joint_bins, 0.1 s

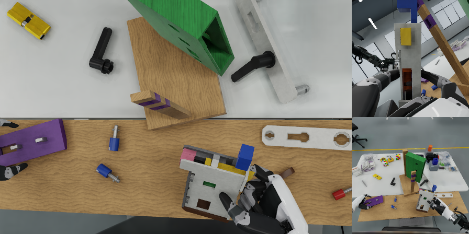R joints 10 -42 10 102 -15 -8 36, 262 -101 180, 25 93 27, 84 -6 -54, 26, tips -3 113 204, -4 159 210, -13 120 143, -34 125 144, -52 130 146. L joints 3 57 -32 -95 78 32 12, 276 345 37, 21 -52 -83, 93 38 0, 76, tips 10 87 207, 12 182 215, 20 119 144, 41 125 145, 59 131 146. Camera 317 -162 859, 6 22 -97, 12 -97 -21

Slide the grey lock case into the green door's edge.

125 128 133 128 126 124 133 0 128 128 128 128 128 128 128 128 128 128 128 128 128 128 128 128 128 128 128 128 128 128 200 128 128 128 128 128 128 128 128 128 128 128 128 128 128 128
